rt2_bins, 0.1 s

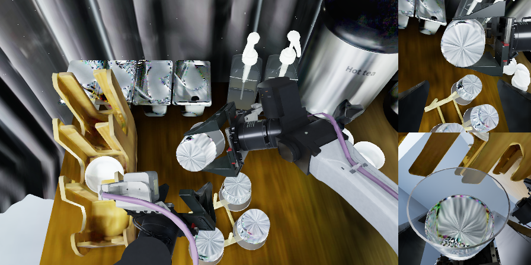R 337 13 261, 21 87 -45, -64 -23 -73, 75. L 249 44 286, 94 -30 -15, -21 -88 42, 87. Camera 50 36 812, 51 -5 -86, -9 -100 0

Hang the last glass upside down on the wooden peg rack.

0 128 128 128 128 128 128 157 128 128 128 128 128 128 0
